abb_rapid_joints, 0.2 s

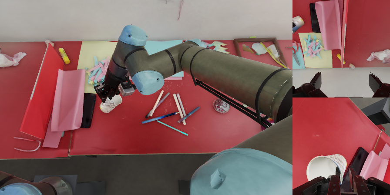R joints 114 -74 112 -126 -62 -5, 358 130 95, -24 42 -87, -42 76 49, 20. L joints 73 -126 113 -103 -83 -14, 372 380 406, 45 1 -89, 1 100 1, 87. Camera 70 -22 754, 41 -1 -91, -2 -100 1
T_ROB_R: MoveAbsJ [114.3,-74.4,112.1,-125.5,-61.6,-4.7], vmax, fine, tool0;
T_ROB_R: g_MoveTo 20.0;
T_ROB_L: MoveAbsJ [72.7,-126.0,112.5,-102.8,-82.6,-13.9], vmax, fine, tool0;
T_ROB_L: g_MoveTo 87.4;

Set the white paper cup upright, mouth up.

T_ROB_R: MoveAbsJ [117.9,-74.2,110.7,-126.7,-66.4,-0.5], vmax, fine, tool0;
T_ROB_R: g_MoveTo 19.4;
